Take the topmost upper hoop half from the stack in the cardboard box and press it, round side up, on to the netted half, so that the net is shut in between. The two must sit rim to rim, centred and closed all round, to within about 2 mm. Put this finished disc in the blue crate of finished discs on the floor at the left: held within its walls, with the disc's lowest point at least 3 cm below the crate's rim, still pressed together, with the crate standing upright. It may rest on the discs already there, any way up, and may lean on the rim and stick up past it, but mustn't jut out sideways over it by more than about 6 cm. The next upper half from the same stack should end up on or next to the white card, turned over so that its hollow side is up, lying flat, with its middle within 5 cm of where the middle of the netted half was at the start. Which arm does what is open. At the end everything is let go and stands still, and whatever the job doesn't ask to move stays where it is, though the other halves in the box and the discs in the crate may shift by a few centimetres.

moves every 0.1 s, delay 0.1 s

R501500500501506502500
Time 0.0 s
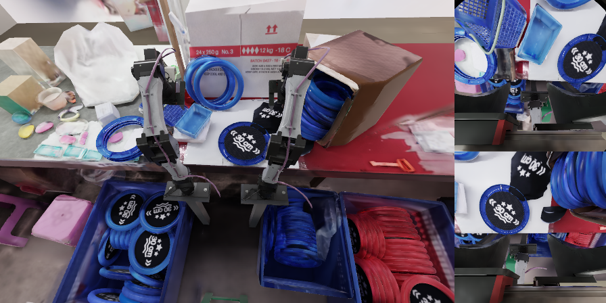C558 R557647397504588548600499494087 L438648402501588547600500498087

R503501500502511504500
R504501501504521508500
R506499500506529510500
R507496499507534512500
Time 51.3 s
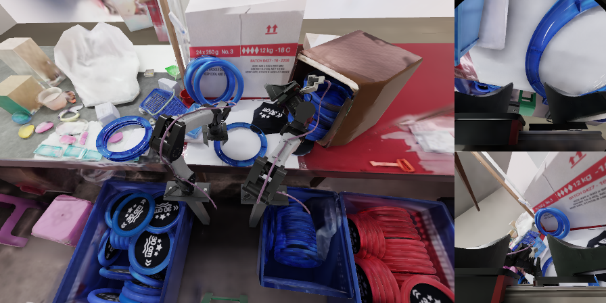C558 R543624404458472586555568549086 L479704392491597524599506513077

L498457507506500496509
L499464507506500496500
L500475507505501496500
L502481507505501496500
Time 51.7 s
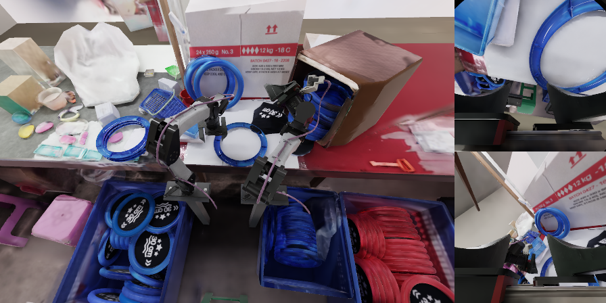C558 R543624404458472586555568549086 L477694392492596525599505513087

L503485506504501497500
L503486506504500496500
L503486506504500496500
L503486506504500496500
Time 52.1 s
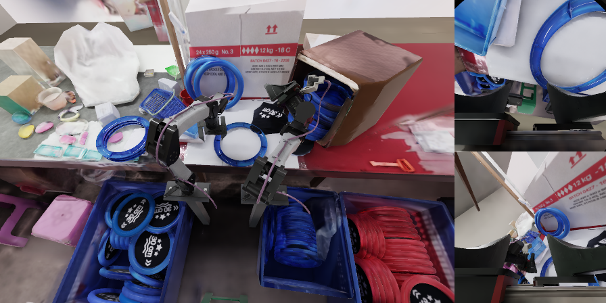C558 R543624404458472586555568549086 L477694392492596525599505513087

L503488505504501497500
L502493502502501498500
L501497501
hold
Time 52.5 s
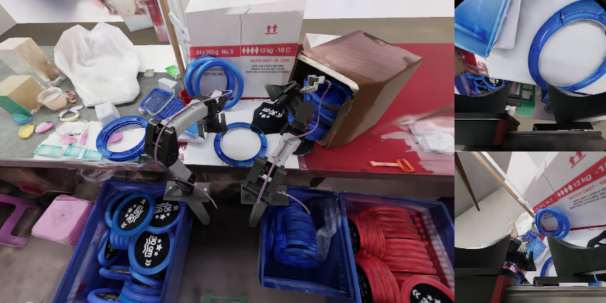C558 R543624404458472586555568549086 L478690393495596529599502513087

hold
hold
hold
hold
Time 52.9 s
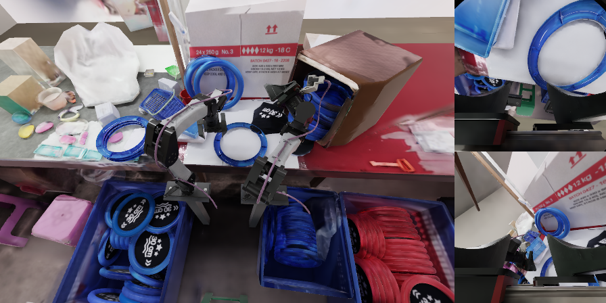C558 R543624404458472586555568549086 L478690393495596529599501512087

hold
hold
hold
hold
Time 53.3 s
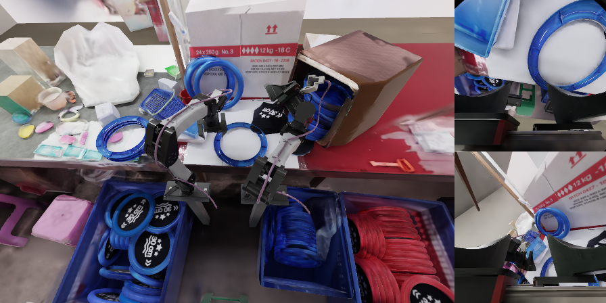C558 R543624404458472586555568549086 L478690393495596529599501512087

hold
hold
hold
hold
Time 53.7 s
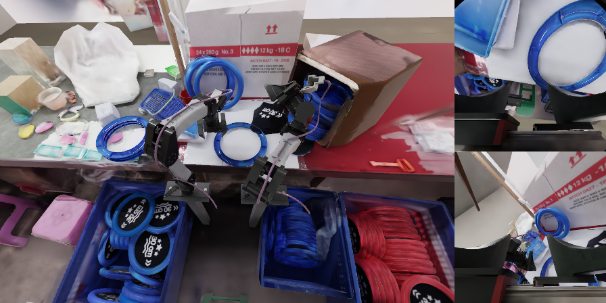C558 R543624404458472586555568549086 L478690393495596529599501512087

hold
hold
hold
hold
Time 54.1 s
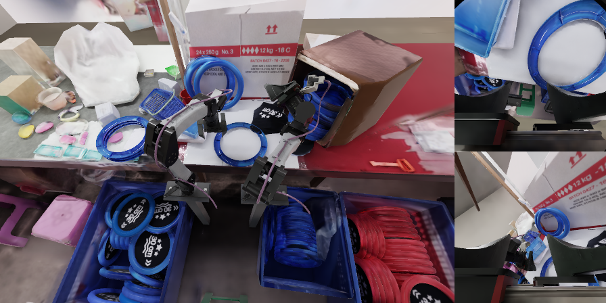C558 R543624404458472586555568549086 L478690393495596529599501512087

done
